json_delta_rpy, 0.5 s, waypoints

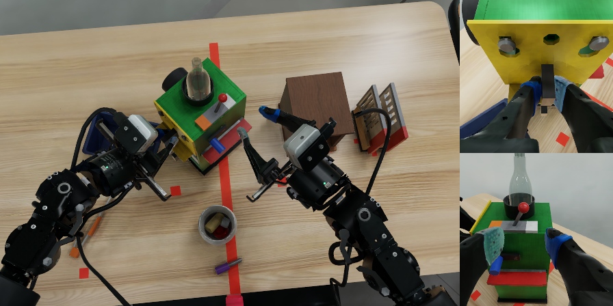R 346 -54 258, 79 61 -7, 61 -79 1, 38. L 362 78 165, 54 -68 -50, -79 -61 -3, 10. Camera 149 0 813, 26 -3 -96, -10 -99 0

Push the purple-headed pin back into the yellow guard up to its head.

{"right": {"position": {"x": 0.0, "y": 0.0, "z": 0.1}, "rotation": {"roll": -0.1, "pitch": 0.1, "yaw": 0.0}}, "left": {"position": {"x": -1.5, "y": 0.0, "z": -0.3}, "rotation": {"roll": -0.4, "pitch": 0.5, "yaw": 0.2}, "grip": 0.36}}
